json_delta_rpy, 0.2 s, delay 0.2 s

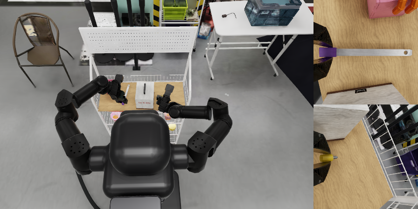R 543 -125 88, 69 2 -73, -26 -93 -27, 13. L 520 160 58, 17 -10 -98, -18 -98 7, 17. Camera -196 -49 1268, 50 -3 -87, -3 -100 2

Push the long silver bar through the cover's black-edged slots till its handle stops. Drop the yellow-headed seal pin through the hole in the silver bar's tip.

{"right": {"position": {"x": -1.1, "y": 0.5, "z": 3.5}, "rotation": {"roll": 4.8, "pitch": 3.4, "yaw": -5.0}, "grip": 0.00}, "left": {"position": {"x": 3.3, "y": 13.2, "z": 0.9}, "rotation": {"roll": 0.3, "pitch": -0.2, "yaw": -7.5}, "grip": 0.00}}
